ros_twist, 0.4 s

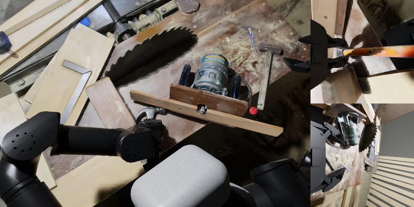R 379 -558 230, 73 39 -56, 48 -88 2, 92. L 343 -25 14, 36 -9 -93, 26 97 1, 25. Camera 151 24 963, 26 -10 -96, -34 -94 0

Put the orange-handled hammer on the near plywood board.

right_twist: {linear: {x: 0.000, y: 0.000, z: 0.000}, angular: {x: 0.00, y: 0.00, z: 0.00}}
right_gripper: {position: 0.092}
left_twist: {linear: {x: -0.109, y: -0.003, z: 0.071}, angular: {x: 0.00, y: 0.02, z: -0.31}}
left_gripper: {position: 0.000}
